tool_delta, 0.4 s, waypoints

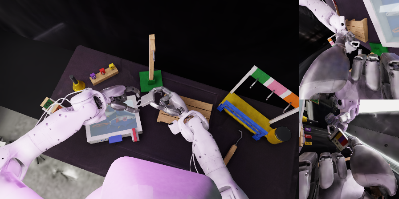R 10 856 306, -97 -23 2, 6 -33 -94, 45, tips -55 -67 198, -52 -123 198, -27 -77 97, -7 -80 91, 11 -88 81. L -57 874 293, 72 66 -23, 1 33 95, 63, tips -57 59 196, -55 132 197, -27 77 97, -6 80 92, 12 87 83. Camera 1032, 0 94 34, 100 0 0

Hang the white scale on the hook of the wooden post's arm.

R423496497494454528455i500500500 L500500500500500500503t500500500i500500500
